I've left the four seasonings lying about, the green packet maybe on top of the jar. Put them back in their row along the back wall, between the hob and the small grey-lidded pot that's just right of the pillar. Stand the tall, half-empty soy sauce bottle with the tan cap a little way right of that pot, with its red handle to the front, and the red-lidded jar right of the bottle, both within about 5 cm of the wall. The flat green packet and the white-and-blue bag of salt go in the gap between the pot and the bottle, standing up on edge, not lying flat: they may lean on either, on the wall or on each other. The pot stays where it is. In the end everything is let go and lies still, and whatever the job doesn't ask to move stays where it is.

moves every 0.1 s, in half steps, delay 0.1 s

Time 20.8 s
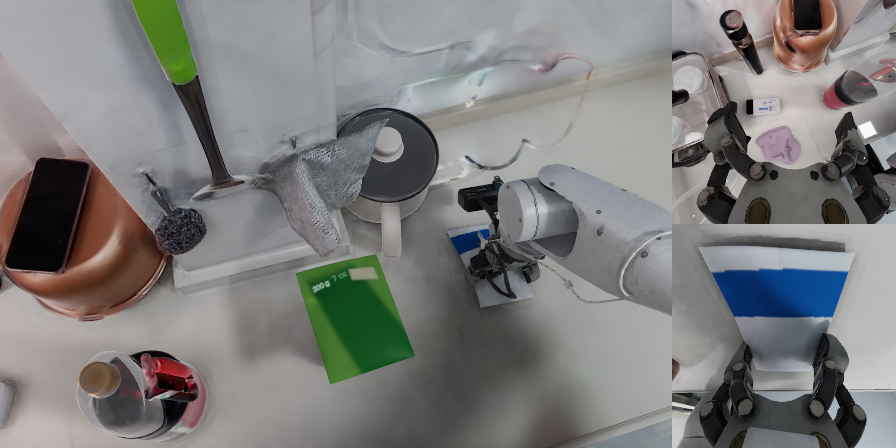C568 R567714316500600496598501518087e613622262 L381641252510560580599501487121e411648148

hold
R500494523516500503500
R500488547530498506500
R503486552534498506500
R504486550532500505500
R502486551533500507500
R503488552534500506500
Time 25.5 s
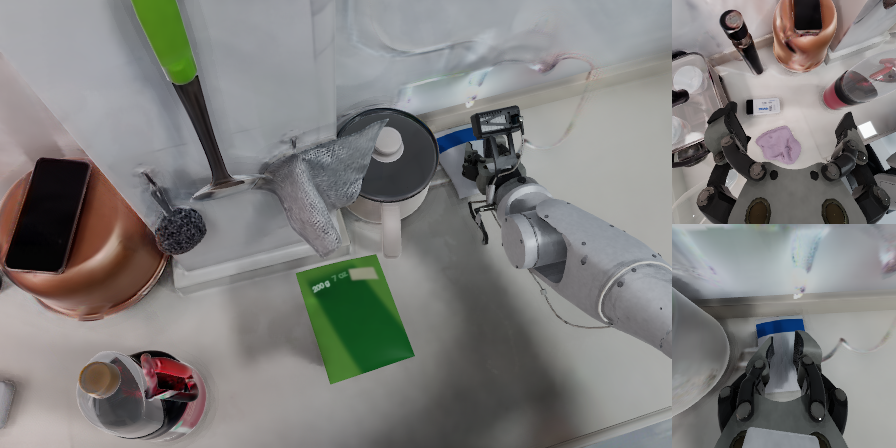C568 R562699373483545588598499520025e610635257 L381641252510560580599501487121e411648148

R500500500500500500504
R500500500500500500504
R500500500500500500504
R500500500500500500504
R500500500500500500504
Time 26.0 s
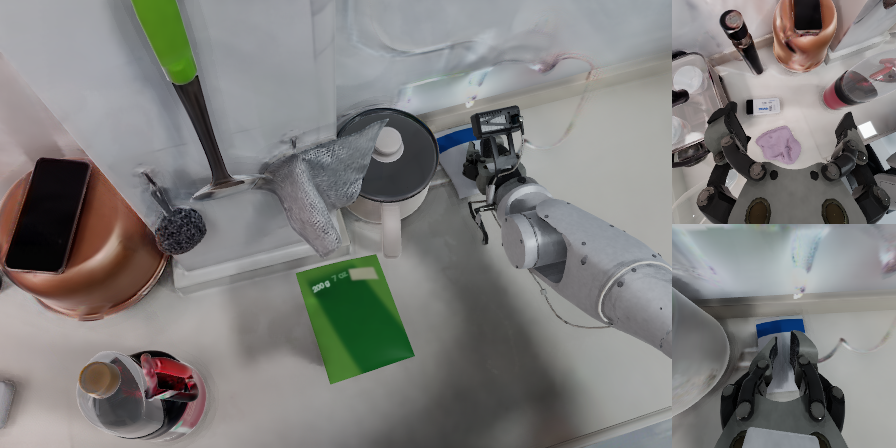C568 R562699373483545588598499520015e610635257 L381641252510560580599501487121e411648148

R500500500500500500504
R500500500500500500504
R500500500500500500504
R500500500500500500504
R500500500500500500504
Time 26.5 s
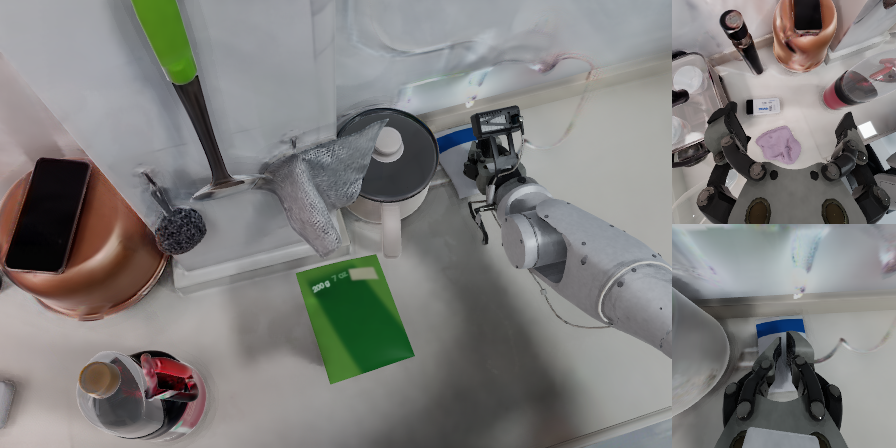C568 R562699373483545588598499520004e610635257 L381641252510560580599501487121e411648148

R500500500500500500504
R500500500500500500504
R500500500500500500504
hold
R502498489506492487514
R506496476509484473511
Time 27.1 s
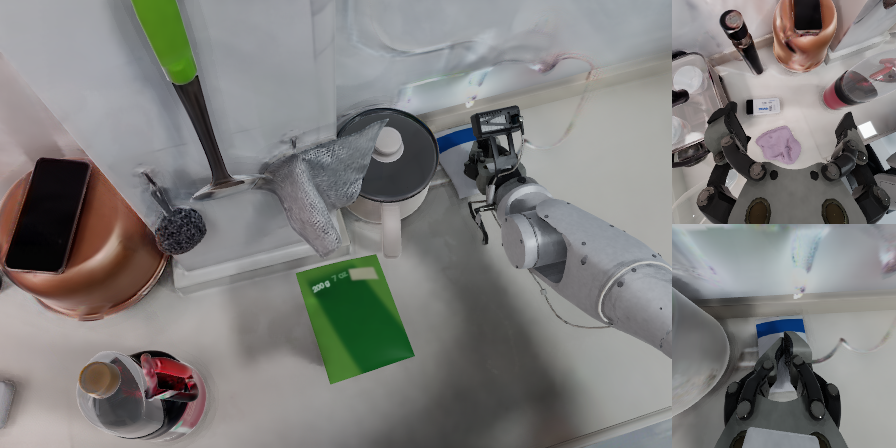C568 R562699372482544588597495522003e611634257 L381641252510560580599501487121e411648148

R511494472511484468519
R514492474511484468512
R511492472511482468519
R514492474511484468513
R512494476511484468518
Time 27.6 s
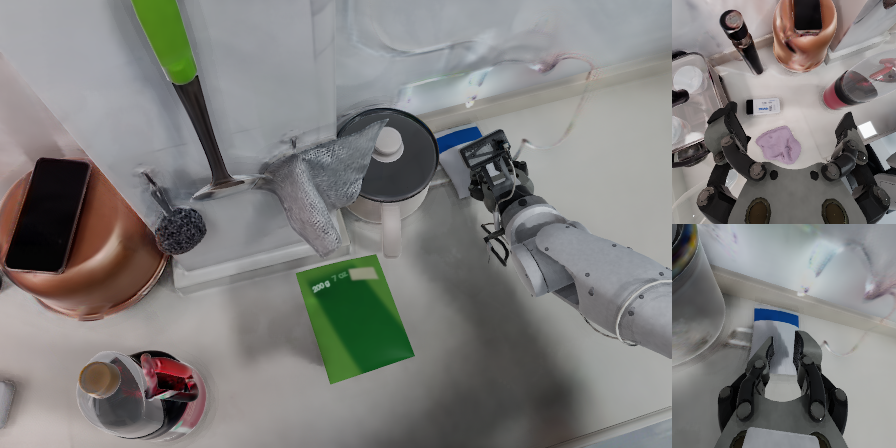C568 R564698365481540590587464535033e616631255 L381641252510560580599501487121e411648148

R510494475511484468512
R511494477511484468516
R509496479511484468511
R510498481511486468514
R508498482511486468509
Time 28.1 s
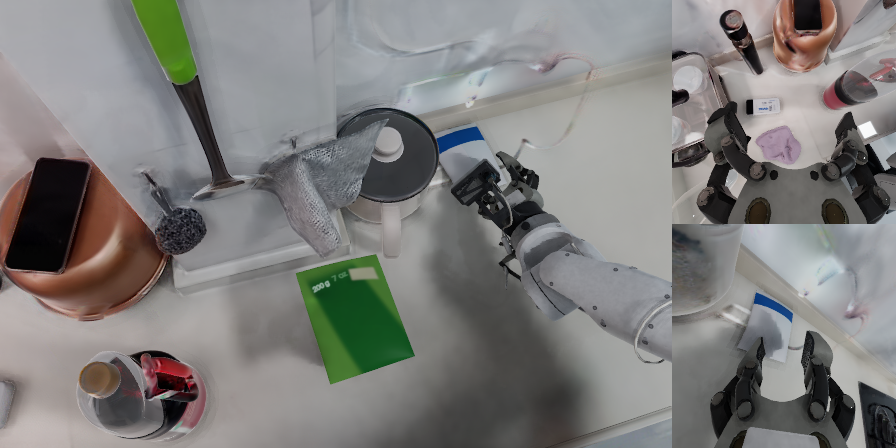C568 R566698359478536591566437541056e620627253 L381641252510560580599501487121e411648148

R507498485511486468512e509498490
R508500486513486467508e507500491
R507506485512488470511
R507508485511488468507
R505502490513488467509
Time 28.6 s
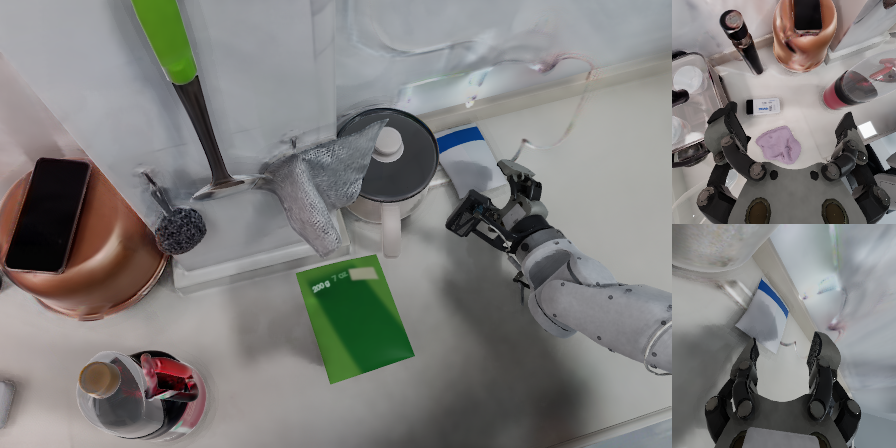C568 R567698355477533592538416540074e621626252 L381641252510560580599501487121e411648148

R505502492513488467506
R503504490513488467509
R503504490513488467506
R504504492510488471508
R504504494509490473505
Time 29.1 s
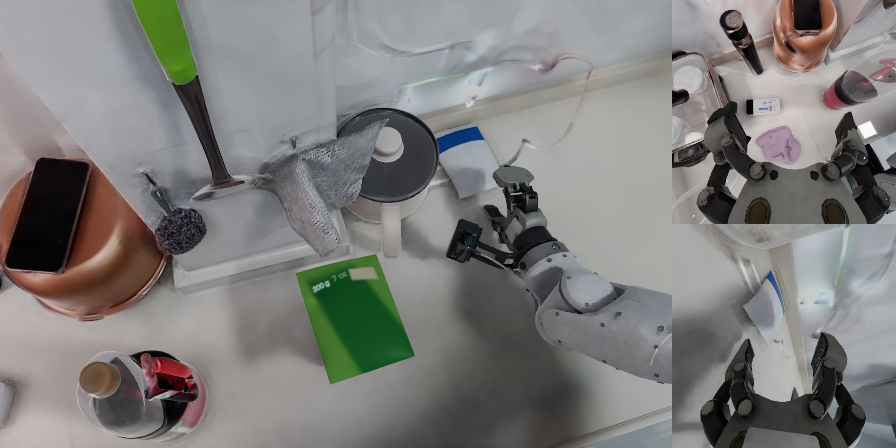C568 R568700352475529592507405532086e621625253 L381641252510560580599501487121e411648148

R504506499506494483500
R503510501504496492500
R500510504
R499514503
R497514503
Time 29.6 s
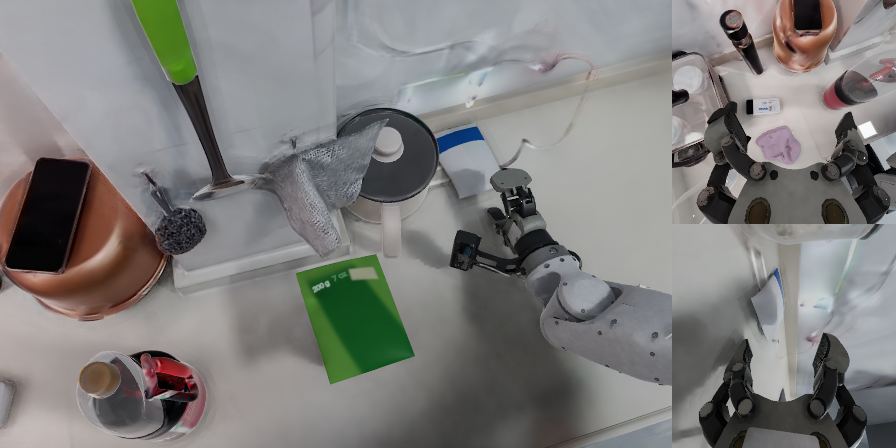C568 R568702352475528593498404529088e620626253 L381641252510560580599501487121e411648148

R499514503
R499508503
hold
hold
hold
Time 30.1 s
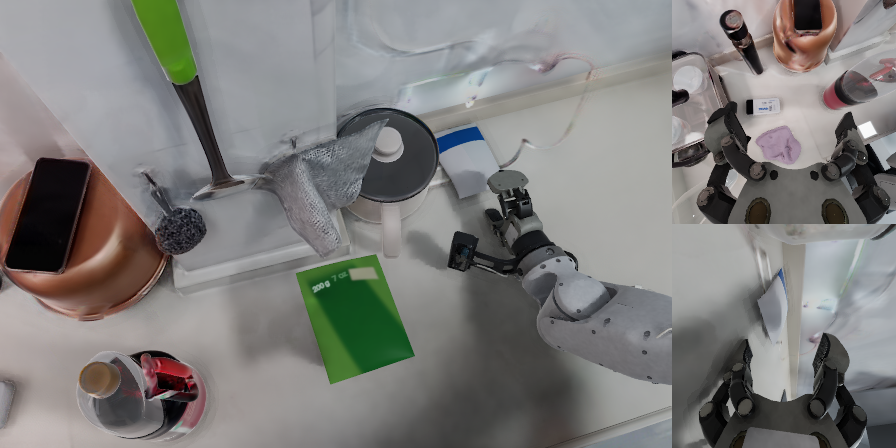C568 R568704353474528592498404529088e618627255 L381641252510560580599501487121e411648148

hold
R496500512
R493500526
R491502533
R491502533
R492500529
R492500524
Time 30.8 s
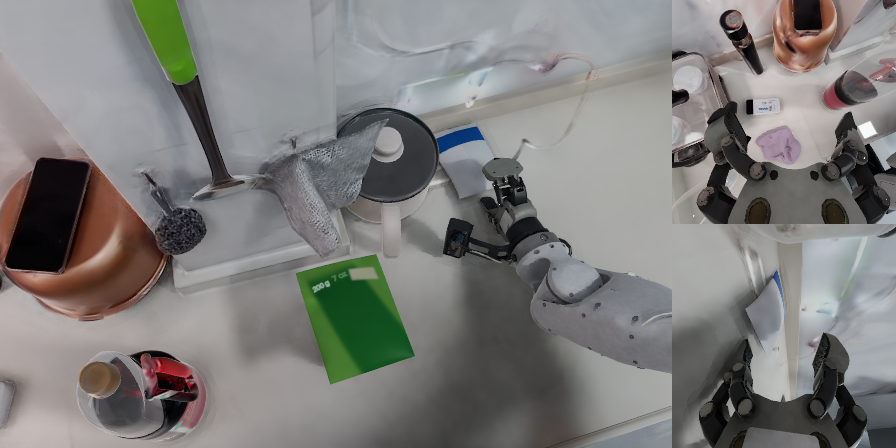C568 R567704359474528593498404528088e615629257 L381641252510560580599501487121e411648148

R493500522
R494500519
R496494517500502500500
R496490517499502503500
R497482516500502504500
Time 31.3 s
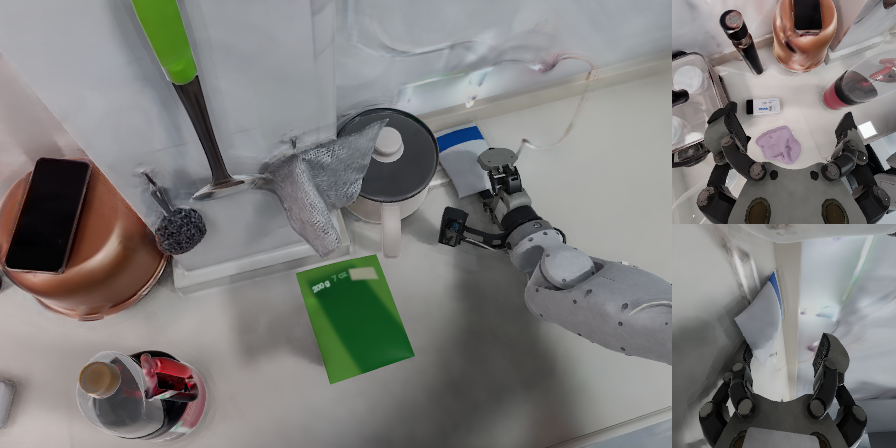C568 R565704364475528593498404529088e613630258 L381641252510560580599501487121e411648148

R499474515500502506500
R500466517500504511500
R501462521499504513500
R503458525499504520500
R504452528500506523500
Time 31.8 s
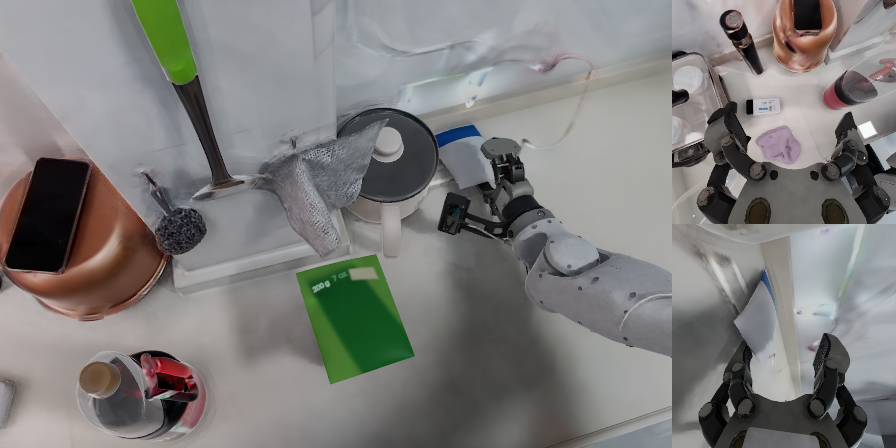C568 R565699367474529592509406533089e614628258 L381641252510560580599501487121e411648148

R504454528501508525500
R506456528499510526500
R507462529498510524500
R507464529498508524500
R504466533501508525500
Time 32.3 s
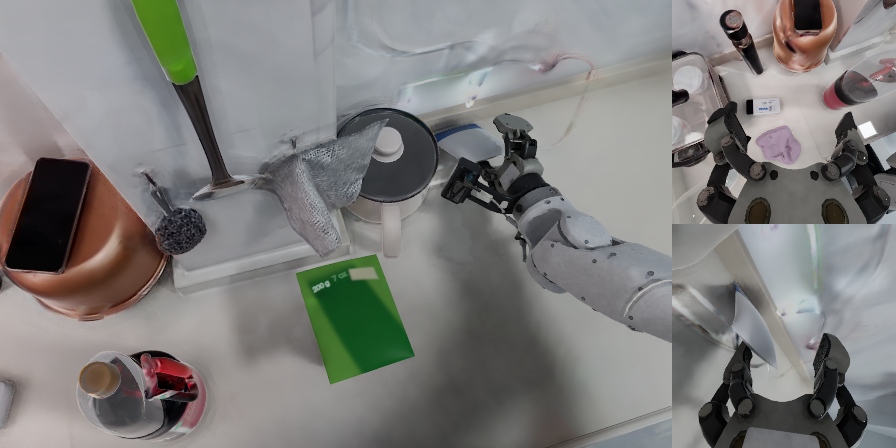C568 R566691373475526593531411533089e614628258 L381641252510560580599501487121e411648148

R502468533501510525500
R502470533500510523500
R502470533500510523500
R501480521501506515500e493514498
R498490507e499510496
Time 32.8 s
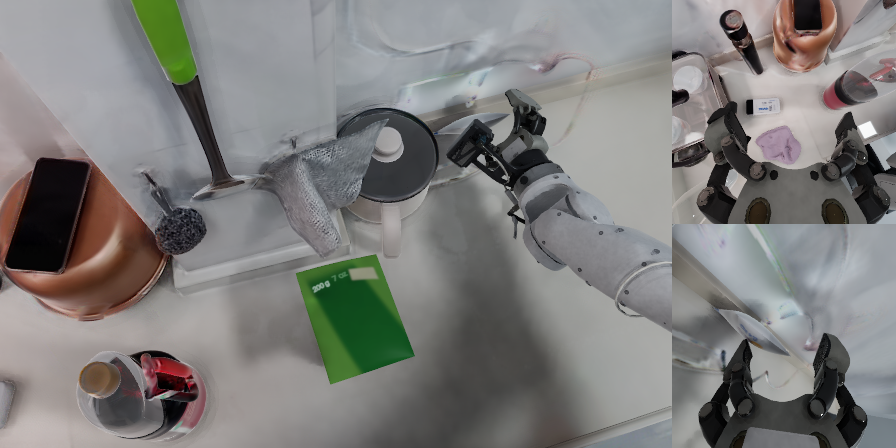C568 R567684380478522595551419530089e612629260 L381641252510560580599501487121e411648148

hold
hold
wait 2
R498494511499502503500
R497490520500502506500
R495484527503502507500
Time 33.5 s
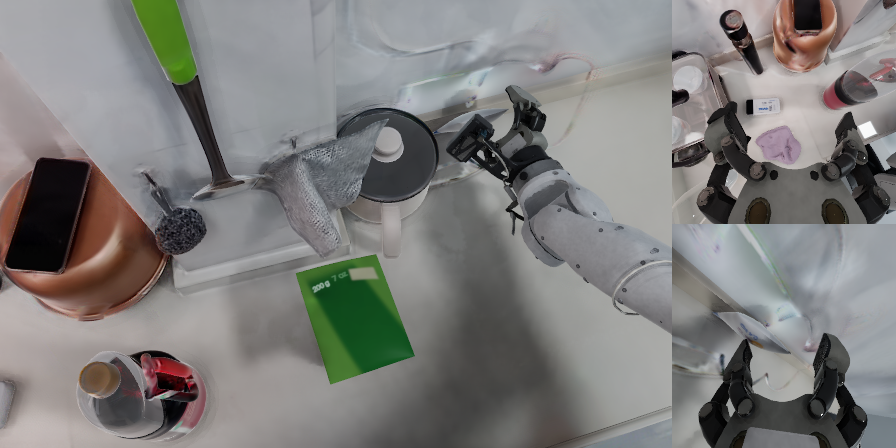C568 R567683382478521595553421530089e611630260 L381641252510560580599501487121e411648148

R495484527502504506500
R495486526502504506500
R494486524
R494490519501502504500
R494490519
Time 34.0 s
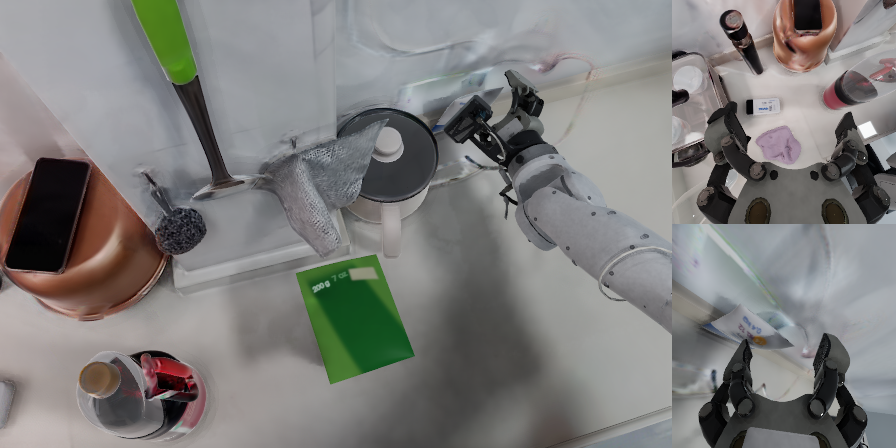C568 R566681388480519596558423527089e606632262 L381641252510560580599501487121e411648148

R496494512
R497494510501500502500
R496494512501502504500
R496494512
R496494512
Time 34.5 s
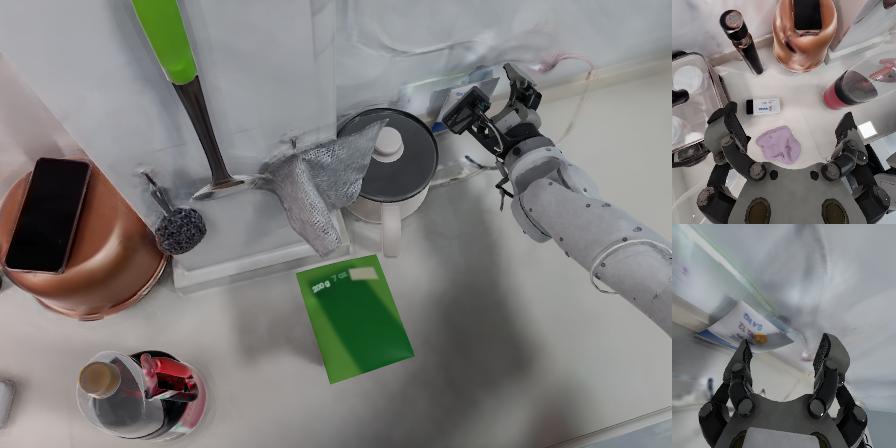C568 R566680390481519596560424527089e603632264 L381641252510560580599501487121e411648148

R497494514501500502500
R496494512
R496494508
R497494503
R499492503
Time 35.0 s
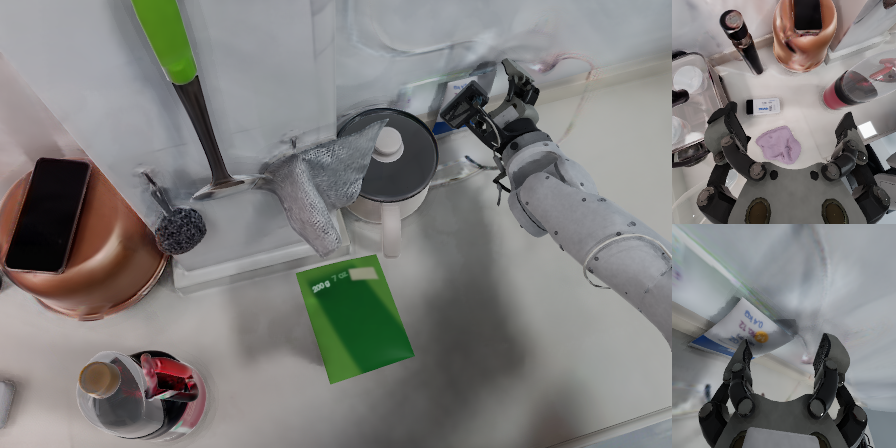C568 R565680392481519596560425527089e602632265 L381641252510560580599501487121e411648148

R499494503
R499494503
R499494503
R499494503
R498496501
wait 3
R502498493
R503498486
R507504485
R508512488
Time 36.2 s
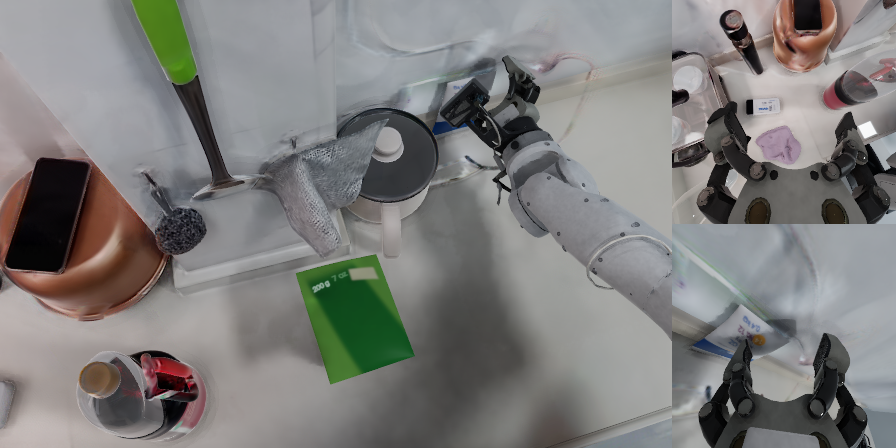C568 R565678391480517597561425526089e603632264 L381641252510560580599501487121e411648148

R508514486
R507512485
R508514482
R509514484
R507516489
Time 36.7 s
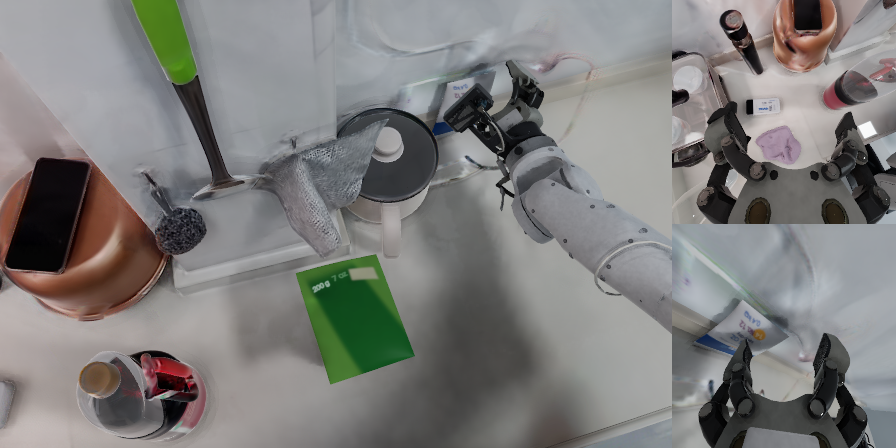C568 R566677389481517597561425525089e606631263 L381641252510560580599501487121e411648148

R506514493
R504514494
R504514494
R504514494
R503510497
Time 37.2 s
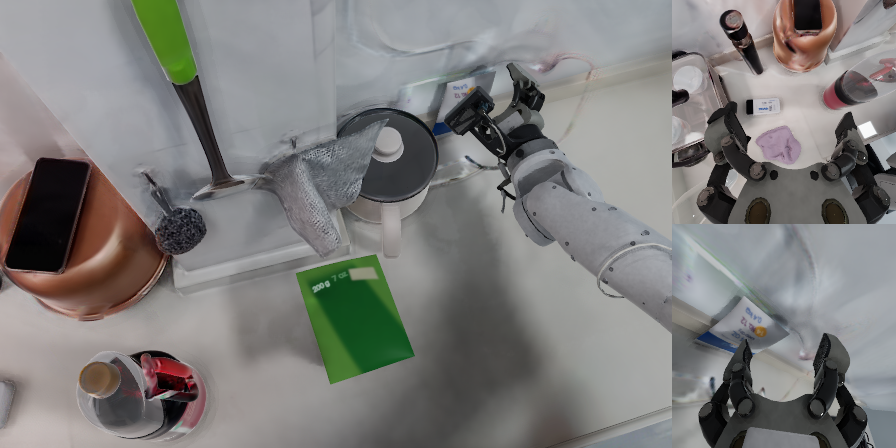C568 R566679388481518597561425526089e607631262 L381641252510560580599501487121e411648148

R501506497
R501504497
hold
hold
hold
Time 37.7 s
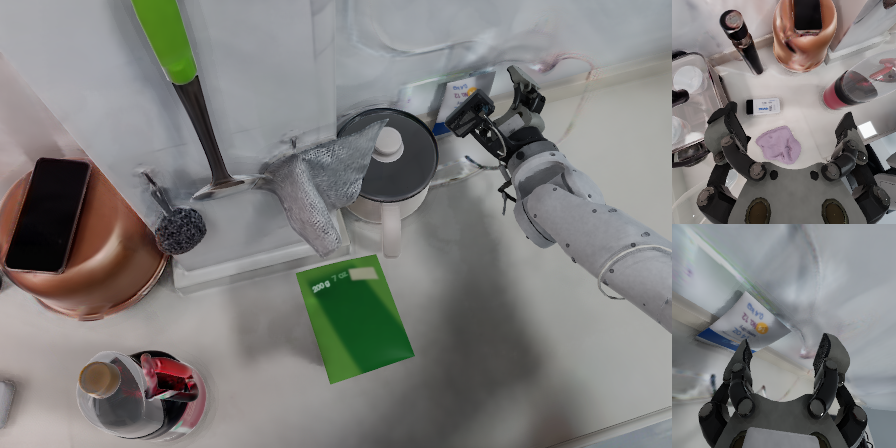C568 R566679388481518596560425526089e608631261 L381641252510560580599501487121e411648148

hold
R489498472506492498500
R481494443509482495500
R482496436508480493500
R487494437508480493494
R483492432509478490494
R485494437507480491500
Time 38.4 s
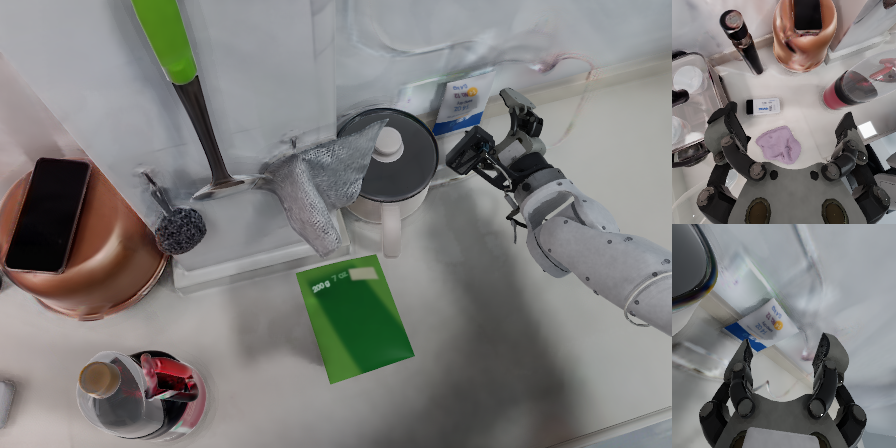C568 R561678374466513593551419529086e616629256 L381641252510560580599501487121e411648148

R485494437508480493500
R484490434510478492500
R485494437508480493500
R485492437508480493493
R481492432510478492493
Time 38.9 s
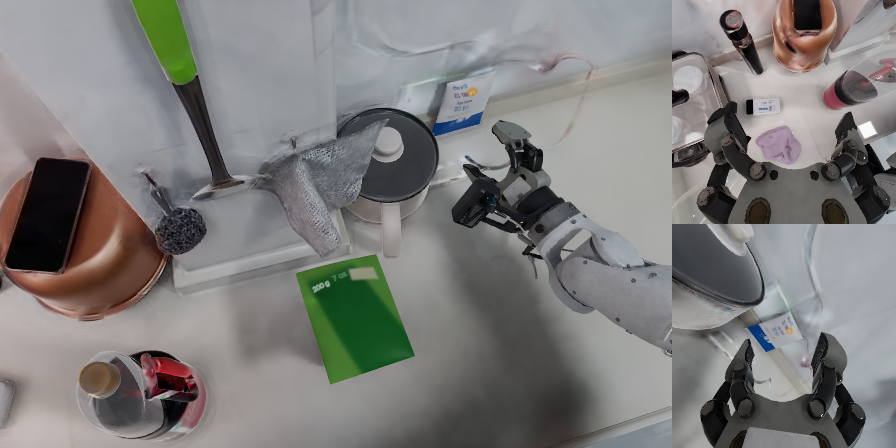C568 R555675356448508585538413532081e625624249 L381641252510560580599501487121e411648148

R485494437508480493500
R485494437508480493500
R482492434510478492500
R483494438508480493500
R485492437508480493493e519490471
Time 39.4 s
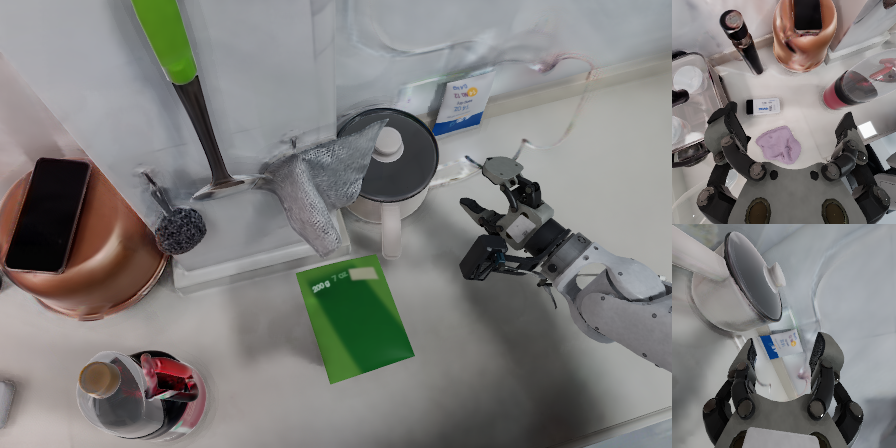C568 R550674339433506574525408531077e630620243 L381641252510560580599501487121e411648148

R482490434508478493493e519490471
R486494439508482493500
R483492438508482493500
R481490432508478493500
R482492436508480493500
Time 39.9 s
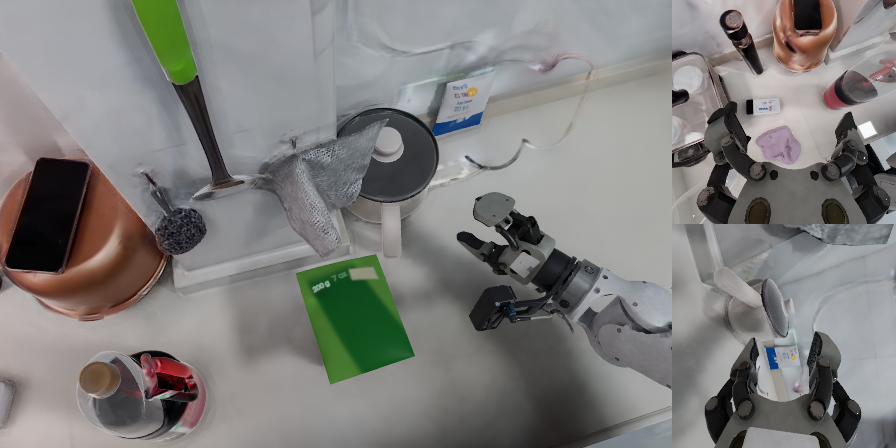C568 R545672322420507560512405527071e634617238 L381641252510560580599501487121e411648148

R484492440508480493493
R481490432511478494493
R483492438509480495500
R483494438508480493500
R482492434510478492500
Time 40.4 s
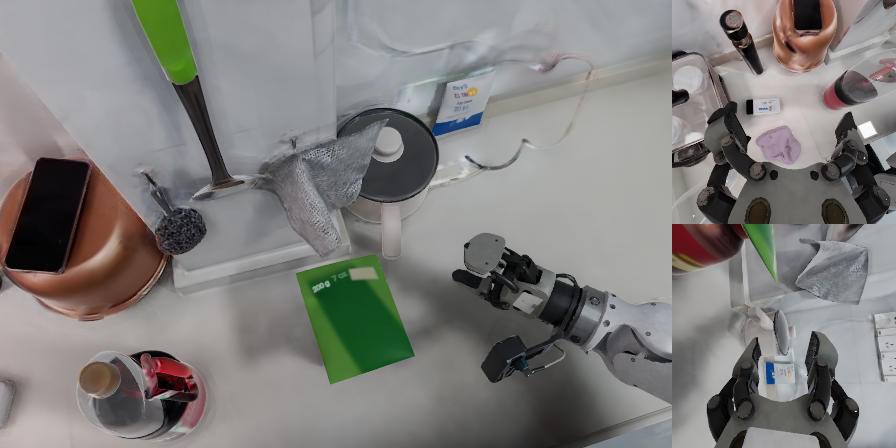C568 R540670306411508544501402520064e636613234 L381641252510560580599501487121e411648148

R483492438508480493500
R481490437508480493493
R480490435508478493493
R482492441506480493495
R492496467505490496500
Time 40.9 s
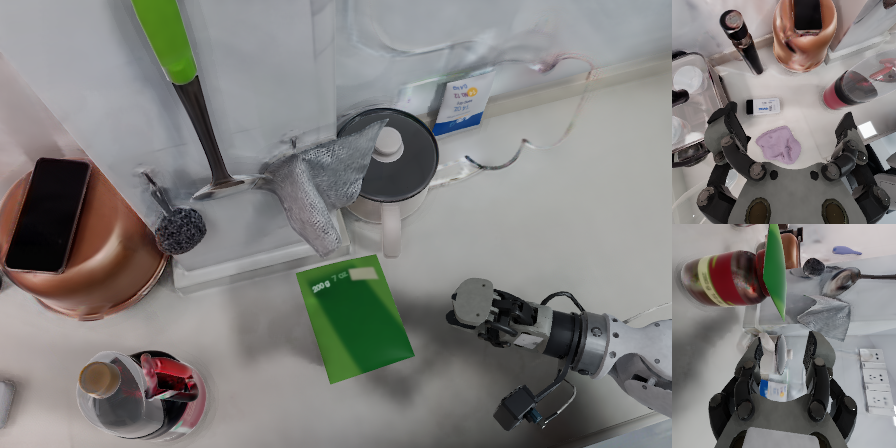C568 R535668290405512527491401512058e638609231 L381641252510560580599501487121e411648148

R492494473503492497500
R491494469503490497500
R491494469504490499500
R493496477504492499500
R495496481503494497500
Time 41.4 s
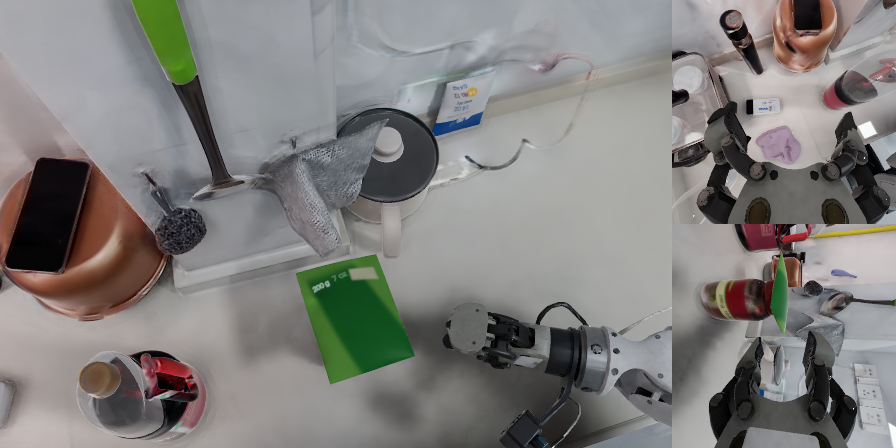C568 R533668283403514521488401509057e638607229 L381641252510560580599501487121e411648148

R496496484503494497500
R496496489
R496496489502496499500
R496496489502494499500
R496496489
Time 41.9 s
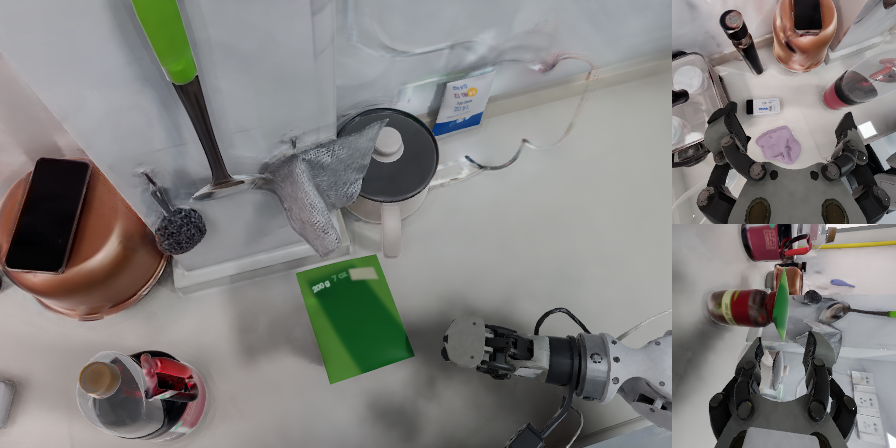C568 R532668279403515516485401507057e639606228 L381641252510560580599501487121e411648148

R496496495
R497496499
hold
hold
R479518508501496508500
R459534511502492516500
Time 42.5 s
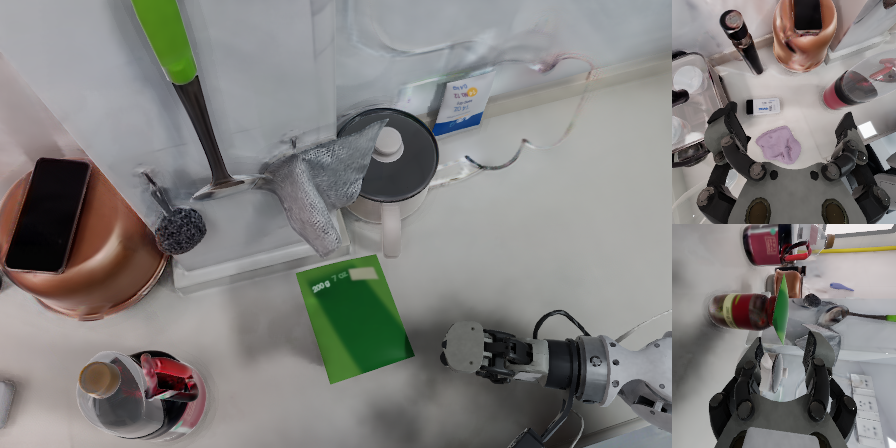C568 R531668278402514515486401506057e638607229 L381641252510560580599501487121e411648148

R462534506499492515500
R462516501498496507493
R461504504498498501493
R473498502500498500495
R476494505503500501495
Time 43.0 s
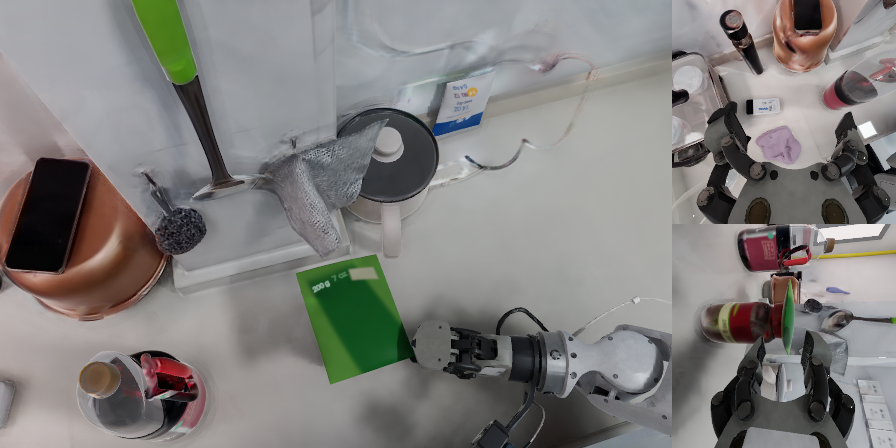C568 R522673280401508511493400506051e634617237 L381641252510560580599501487121e411648148

R474498505501500502495
R473494502
R484496504
R487496505
R484498504
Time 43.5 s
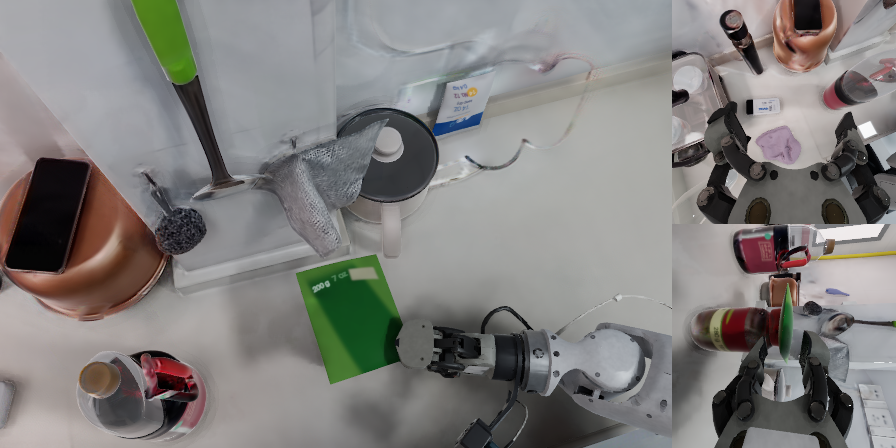C568 R517673280401507512493400506046e632619239 L381641252510560580599501487121e411648148

R484496504
R484496504
R484496504
R484496504
R491496504503500501492
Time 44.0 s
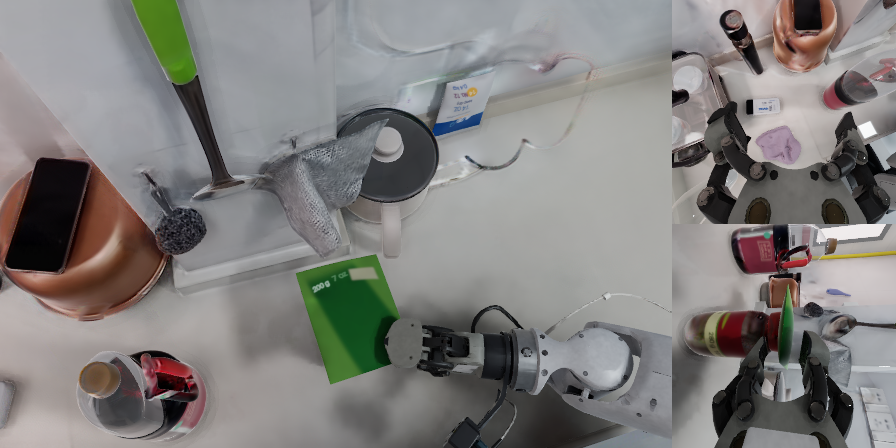C568 R514673281401507512493400506046e631621240 L381641252510560580599501487121e411648148

R497496503503500501492
R499498503500500500484
R499498503500500500484
R499496503500500500484
R499496503501500502484
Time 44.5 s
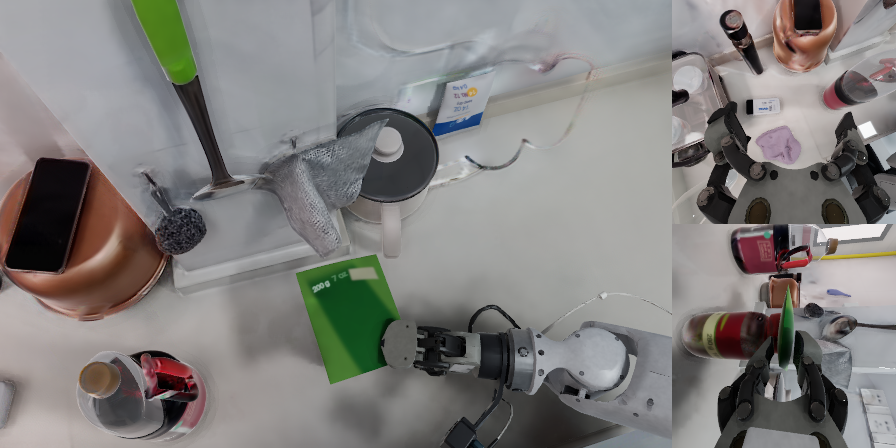C568 R513673281401507512493400506022e631621241 L381641252510560580599501487121e411648148

R500498500501500502486
R500500500500500500489
R500500500500500500491
R500500500500500500492
R500502500500500500492
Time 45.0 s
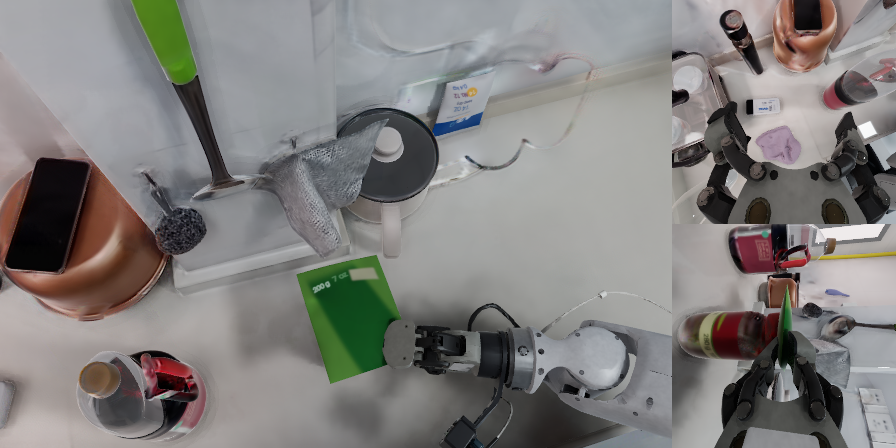C568 R513672281401507512494400505010e631621241 L381641252510560580599501487121e411648148

R500502500500500500495
R500500500500500500495
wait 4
R504492492
R506484487
R506476483
R506474483
R505482490
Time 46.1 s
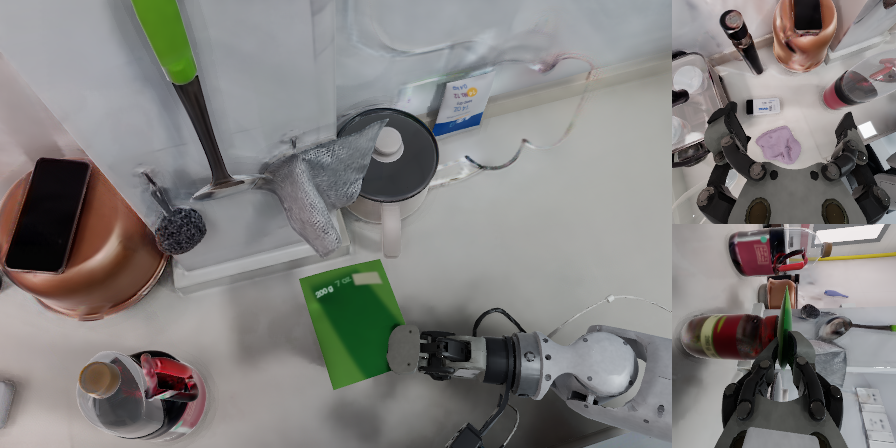C568 R514669278401507512493400506009e633619239 L381641252510560580599501487121e411648148

R502492499
R499496503
R498494501
R498494501
R499494503
R499496503
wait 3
R528490496
R557484492
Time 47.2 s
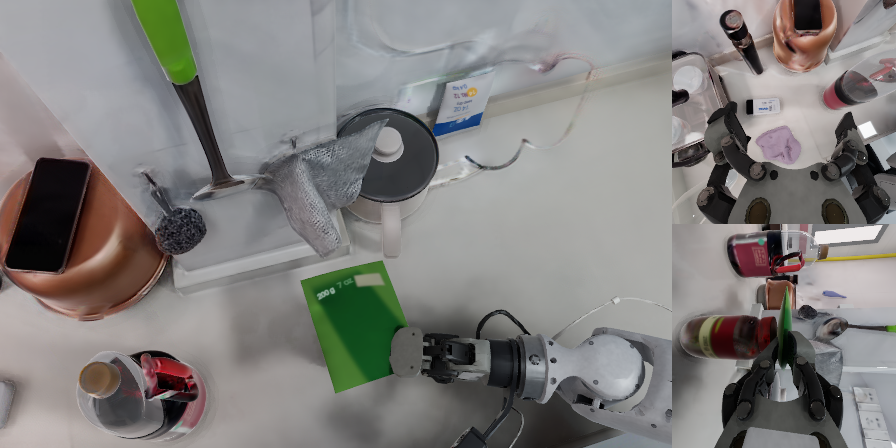C568 R516667277401506511494400505009e634616237 L381641252510560580599501487121e411648148

R546492498
R545498500497502497492
R556492496496502500492
R563500508491510504492
R556510518484514504492
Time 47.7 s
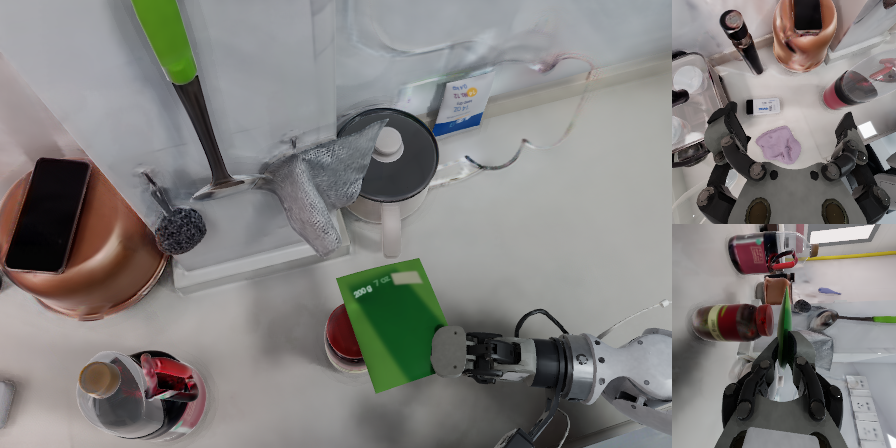C568 R529664278401505514497400508009e638610231 L381641252510560580599501487121e411648148

R548520527481516505492
R544522533479518508492
R542526533477518507492
R540526532477518507492
R540524532478518508492
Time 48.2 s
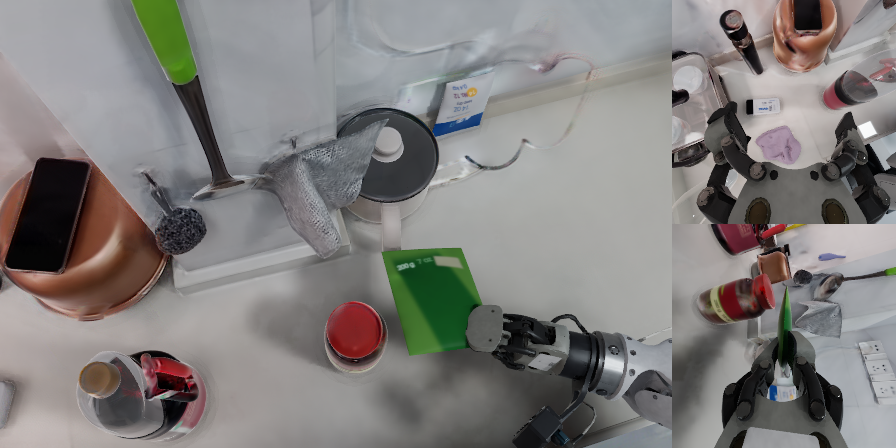C568 R540667286404502528505403525009e638608229 L381641252510560580599501487121e411648148

R537524531476518509492
R536522533478518508492
R533522532478518508492
R530520536478518508492
R526520535476518509492
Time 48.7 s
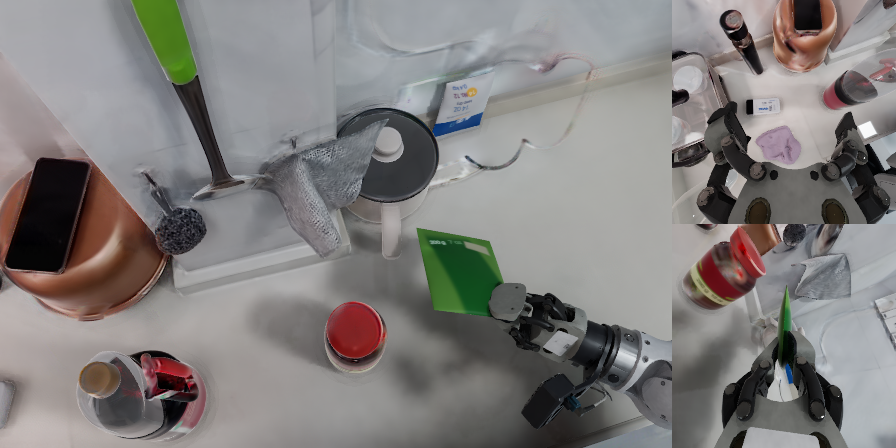C568 R550672297411501546521412543009e638609230 L381641252510560580599501487121e411648148

R522516537478518508492
R520514537478516508492
R519514540478518508492
R518508542478518510492
R512506543478518510492
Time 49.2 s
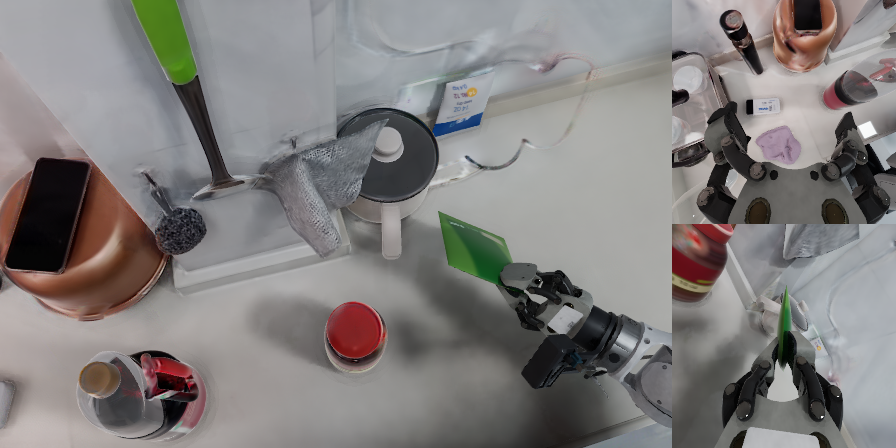C568 R555675307420505560537425555009e638610231 L381641252510560580599501487121e411648148

R511506545479518508492
R506504545478518510492
R504500545478518510492
R504500545480516510492
R504498545480516510492
